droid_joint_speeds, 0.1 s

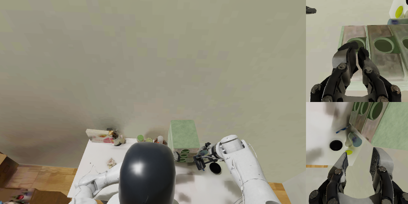R joints -72 75 75 -120 -55 -35 -36, 348 -310 355, 33 22 -92, 82 41 39, 42. L joints 46 -68 -25 -104 140 -7 7, 370 -175 244, 28 -96 0, 1 1 -100, 0. Camera -76 -33 1198, 69 4 -72, 6 -100 1

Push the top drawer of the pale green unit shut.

[0.00, 0.00, 0.00, 0.00, 0.00, 0.00, 0.00, 0.64, 0.04, 0.08, -0.01, -0.07, 0.00, 0.01, 0.01, 1.00]
